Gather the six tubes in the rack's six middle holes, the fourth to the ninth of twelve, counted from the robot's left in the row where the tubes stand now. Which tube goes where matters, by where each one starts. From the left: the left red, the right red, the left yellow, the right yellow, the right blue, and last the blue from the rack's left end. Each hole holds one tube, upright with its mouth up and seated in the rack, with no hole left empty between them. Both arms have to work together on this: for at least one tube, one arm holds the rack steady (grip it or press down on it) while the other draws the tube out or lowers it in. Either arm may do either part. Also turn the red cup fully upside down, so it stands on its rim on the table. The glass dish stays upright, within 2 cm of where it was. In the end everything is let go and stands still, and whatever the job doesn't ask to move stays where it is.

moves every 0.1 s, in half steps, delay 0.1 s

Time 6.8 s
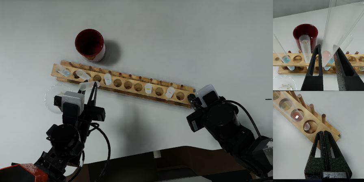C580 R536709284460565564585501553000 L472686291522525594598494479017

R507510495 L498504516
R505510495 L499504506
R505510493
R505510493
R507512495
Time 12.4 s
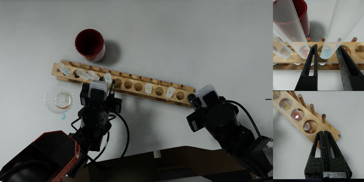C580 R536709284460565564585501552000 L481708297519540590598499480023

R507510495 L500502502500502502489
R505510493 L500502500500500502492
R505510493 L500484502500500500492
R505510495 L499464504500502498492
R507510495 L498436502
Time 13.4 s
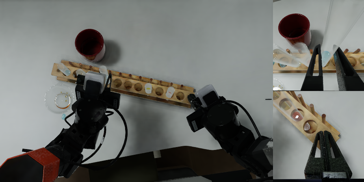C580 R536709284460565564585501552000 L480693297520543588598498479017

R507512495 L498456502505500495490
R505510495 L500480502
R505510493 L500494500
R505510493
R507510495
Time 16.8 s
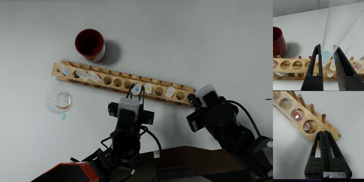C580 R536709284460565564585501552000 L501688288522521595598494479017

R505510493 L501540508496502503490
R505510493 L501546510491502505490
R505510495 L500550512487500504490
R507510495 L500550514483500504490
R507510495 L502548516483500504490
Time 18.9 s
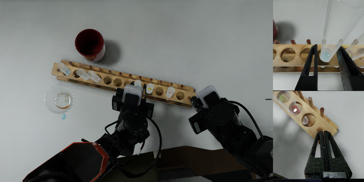C580 R539709282463571560585499553000 L502708293522540589597495478027

R561410555515506512540 L496492457500518500500
R582416566518504515540 L497490447502516500500
R596428565518508513540 L506496452499506504500
R592434563517510508540 L518500460499498506500
R574442552515510506540 L534502474501490506500
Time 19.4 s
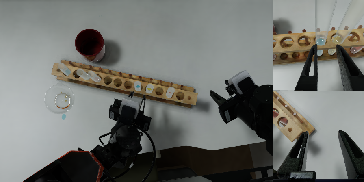C580 R555698289459568561584501554049 L502707284529541587595496470027

R561448544515510506538 L547504484501488506500
R523462527514502504522 L538508503501492504500
R496472516512496502509 L519512521499494504500
R487476510510494501500 L501512520
R490476511510498503500 L496508512
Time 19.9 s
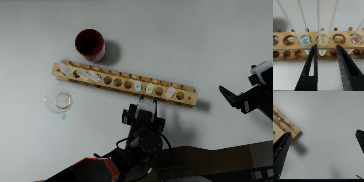C580 R564694294460566564586502552094 L508707284521540589597499477027

R494474513510500503500 L496506501
R496474514512500502500 L496504499
R496474514512500502500 L496502501
R496474514510500501500 L496502501
R499480510508500501500
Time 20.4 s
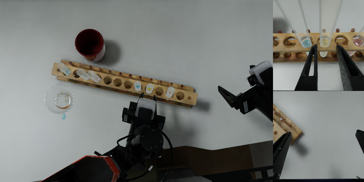C580 R563694294459565564585502553094 L508708285520540589598500478027

R499486508506500501500
R499494504
hold
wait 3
L502502512
L505504525
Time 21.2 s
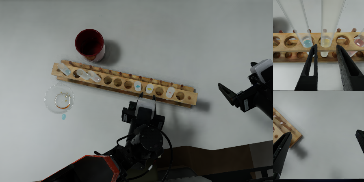C580 R563692295459563566585501553094 L508708285519541589598500479027

L508504533
L508506533
L505504521500500500481
L503502508500500500481
L504500501500502500490
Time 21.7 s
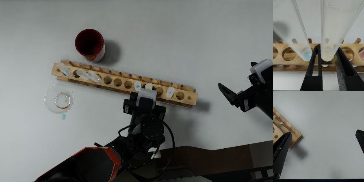C580 R563692295459563566585501553094 L509708291519541590598500480018

L502500500500502500492
L504480503502504500492
L503462504502504500492
L502434502500504498490
L502408502503506494490
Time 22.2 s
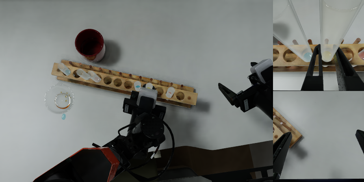C580 R563692295459563566585501553094 L509708291519542589598501478017

L502396502505506493490
L502396502505506493490
L502412502505504493490
L500426502505504493490
L500458502
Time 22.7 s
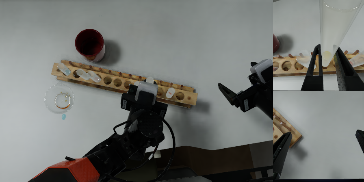C580 R563692295459563566585501553094 L509690291524542588597499474017

L502482502502500498490
L502494500
hold
hold
hold
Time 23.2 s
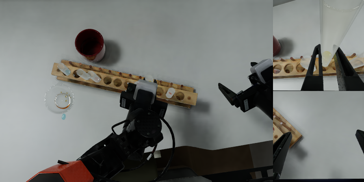C580 R563692295459563566585501553094 L509686291525541588596498474017

hold
L501494476510500499490
L500492452518500498490
L489502432522500499490
L477504428524498499490
L449504459516498500490
L431506489508498499490
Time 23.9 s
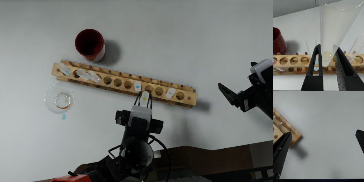C580 R563692295459563566585501553094 L505685281522524594597501477017

L428508523
L440504538
L466508544
L482508544
L494506529
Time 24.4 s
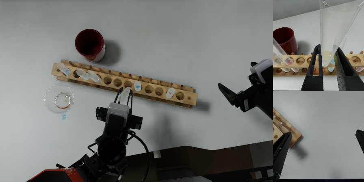C580 R563692295459563566585501553094 L494686286521522595598501478017

L496504514
hold
hold
hold
hold
L502508502500500502490
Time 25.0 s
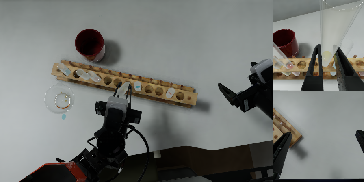C580 R563692295459563566585501553094 L493687289520522595598501479017

L501516504
L501524506500502502490
L501528506
L501534508496500503490
L501540508496500503490
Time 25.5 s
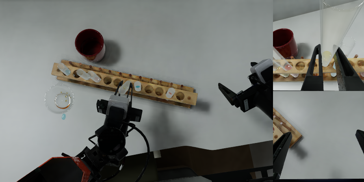C580 R563692295459563566585501553094 L494690290521522595598502478017

L503542510492500503490
L502546514488498502490
L502546516485498504490
L502544516483498504490
L502540514484500502490
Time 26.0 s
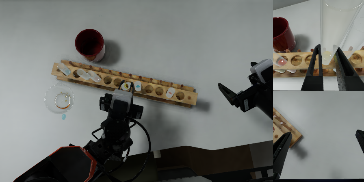C580 R563692295459563566585501553094 L494700292520531593597504478017

L502534512488500502490
L501528510490498503490
L501526506492498501490
L502514502
L500506500
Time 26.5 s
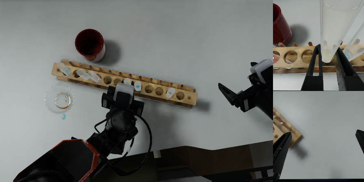C580 R563692295459563566585501553094 L495707294519540590597504478017

hold
hold
hold
L500498502500500498514
L500498502500500500510
L498496488500506500507
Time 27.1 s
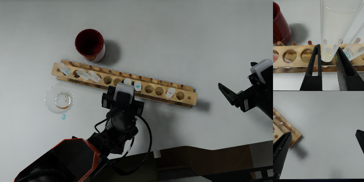C580 R563692295459563566585501553094 L495708294519541589597504478019

L496492473500514498500
L496490455500516500500
L498490443500514500500
L479492463500508500500
L459496486498500502500
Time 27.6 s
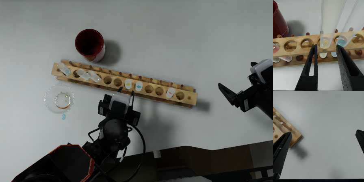C580 R563692295459563566585501553094 L494707288526540588596502471026

L424498510498490502500
L405498519498488500500
L392500522496488499500
L390502523496486501500
L404500521498486502500
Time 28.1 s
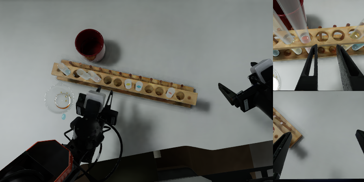C580 R563692295459563566585501553094 L477707289524543587596500473026

L423500518498490500500
L455504520498494500500
L474508525
L492508517
L495508507
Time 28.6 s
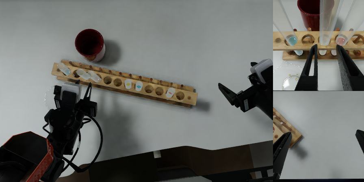C580 R563692295459563566585501553094 L465707294519543588598499479026

L498506502
hold
hold
hold
hold
hold
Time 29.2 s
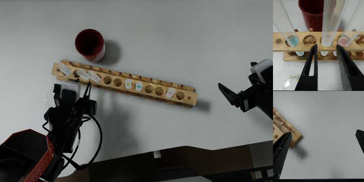C580 R563692295459563566585500553094 L464708294519543588598500479026

hold
L505502511
L507504523
L510504532
L508506533
L505504521500500502482
L501502508500500502482
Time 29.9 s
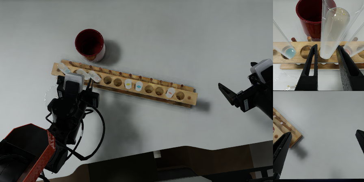C580 R563692295459563566585500553094 L466708300519543588598500479022

L500500500500500500490
L500500500500500500492
L500480500500500500492
L500462502500500500492
L500434502
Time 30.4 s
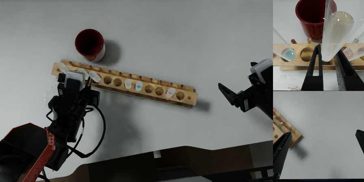C580 R563692295459563566585500553094 L466708300519545587598501478017

L501408504504502497490
L501394504509504495490
L501390504511502495490
L500408502509500495490
L500426502509500495490
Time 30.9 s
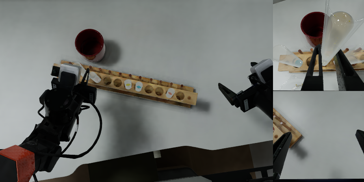C580 R563692295459563566585500553094 L466693300521546586597500477017

L500458500504500497490
L500482500
L500494500
hold
hold
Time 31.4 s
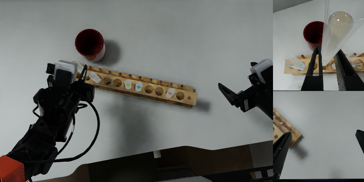C580 R563692295459563566585500553094 L466687300521544587597500476017

hold
L505494478508502497490
L510492459517502494490
L511496437521500493490
L510502427523498493490
L531506436515500494490
L551512450506502497490
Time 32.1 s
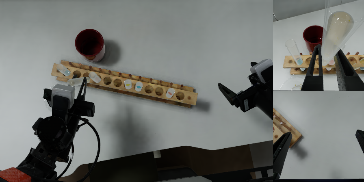C580 R563692295459563566585500553094 L467684291521528594598499479017

L572512471
L583510483
L579510501
L573510512
L561510514
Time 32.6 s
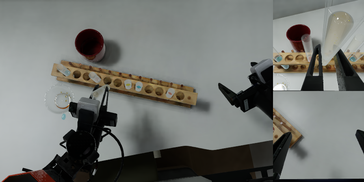C580 R563692295459563566585500553094 L481685287521525594598498478017

L555512509498504502490
L525510511498500502490
L496506514500496500490
L487504510
L491502505
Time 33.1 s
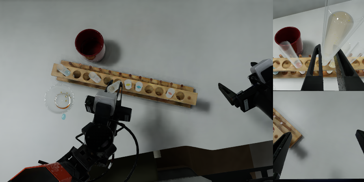C580 R563692295459563566585500553094 L487686290521526594598499478017

L498502502
L500502500
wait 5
L500508500
L498518502
L498528502497500504490
L496534501
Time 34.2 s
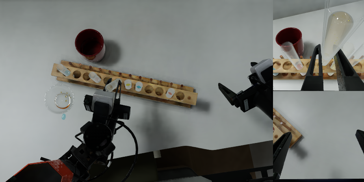C580 R563692295459563566585500553094 L487687291521525595598498479017

L497536506
L499540508
L499546510491500505490
L501552510487500506490
L500550514485500506490
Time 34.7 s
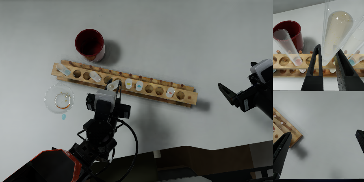C580 R563692295459563566585500553094 L487695292520528594598499479017

L502548516483500506490
L500548514481500506490
L500544512481500504490
L499536508485500504490
L499530506489500505490
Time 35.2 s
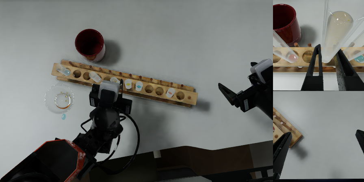C580 R563692295459563566585500553094 L487704295520539590598499479017

L500518502494500503490
L500510500
L500504500
hold
L500502500500500500514
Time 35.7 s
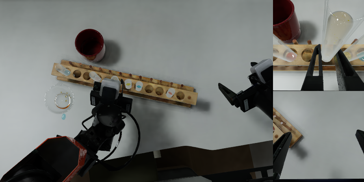C580 R563692295459563566585500553094 L487707296519544588598500479017

L500502500500500500510
L496500485500508500507
L494494469500514500500
L486492458500512500500
L484486455502508500500
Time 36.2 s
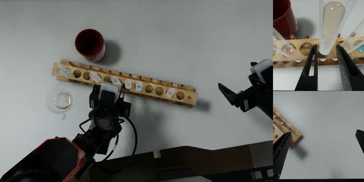C580 R563692295459563566585500553094 L487708292524544586597499474026

L472488470502510500516
L461492487502512500516
L424494508504514501509
L397498518502518500500
L369504527502518500500
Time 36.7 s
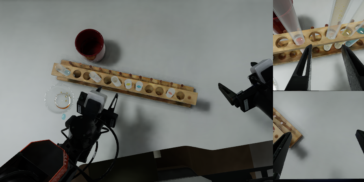C580 R563692295459563566585500553094 L479707288537543582591499459041

L359502531504518501500
L363502532508512499500
L373502529508508497500
L402506523504506499500
L422506522502502500500
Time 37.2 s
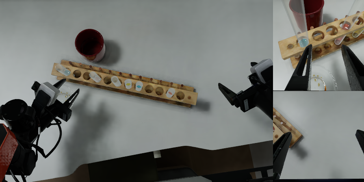C580 R563692295459563566585500553094 L454707292555539574581499441041

L459504523
L482506526504500501500
L500504518
L501504508
hold
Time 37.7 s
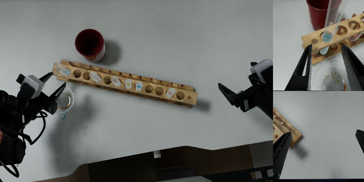C580 R563692295459563566585500553094 L447708297556538574580499440041

hold
hold
L504500503500508502500
L505500505500516502500
L503498510502520500500
L500496514502520500500
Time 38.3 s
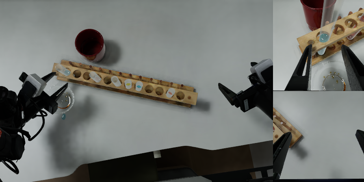C580 R563692295459563566585500553094 L449709297561539569575499434041

L500498514502520500500
L500498512500520500500
L514498514500518500500
L528500518500516500500
L534500519502512500485
